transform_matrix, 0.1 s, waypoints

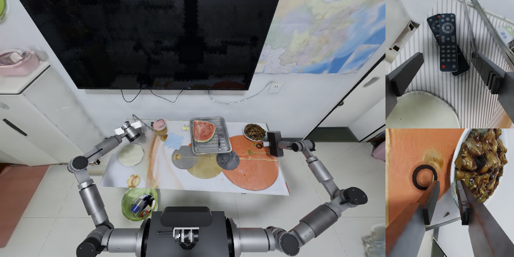R 589 -526 79, 63 13 -77, 75 15 64, 19. L 675 438 117, 55 29 -79, 46 -89 0, 56. Camera -46 -18 1027, 63 0 -78, 0 -100 0
right matrix: -0.202 0.754 0.625 0.589 0.979 0.151 0.135 -0.526 0.007 0.639 -0.769 0.079; gripper: 0.019
left matrix: 0.696 0.465 0.548 0.675 0.367 -0.885 0.285 0.438 0.618 0.003 -0.786 0.117; gripper: 0.056

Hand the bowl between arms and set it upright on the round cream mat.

right matrix: -0.227 0.750 0.621 0.588 0.974 0.173 0.147 -0.532 0.003 0.638 -0.770 0.076; gripper: 0.018
left matrix: 0.698 0.455 0.553 0.675 0.358 -0.890 0.281 0.437 0.620 0.002 -0.784 0.116
